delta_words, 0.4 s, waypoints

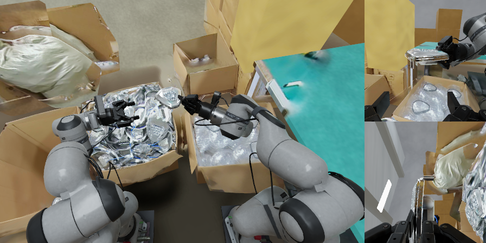R -31 721 595, -88 -7 47, -9 100 -2, 15. L -237 745 552, 93 13 36, 36 -4 -93, 88. Camera 1551, -2 84 54, 100 3 0

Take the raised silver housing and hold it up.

R left 2 up 3 away 4 tipaway 0 close 15 L right 40 up 5 away 13 tipaway 4 ccw 1 tipright 6 close 1
